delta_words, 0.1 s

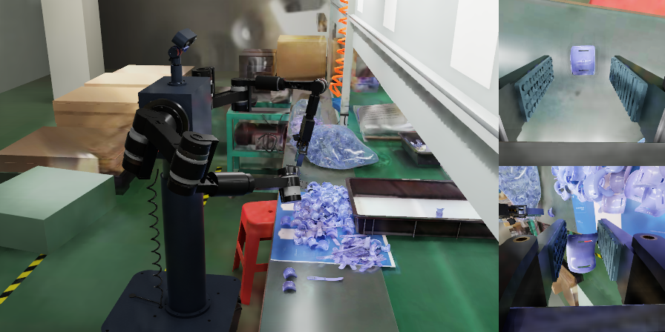R 164 730 1767, 15 50 85, -18 86 -47, 29. L 222 794 2233, -20 98 -1, -3 0 100, 52. Base. Camera 856, 0 34 94, 100 0 0

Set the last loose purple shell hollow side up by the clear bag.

R right 17 up 32 near 2 tipaway 7 cw 10 tipleft 3 close 10 L open 1 B500500500
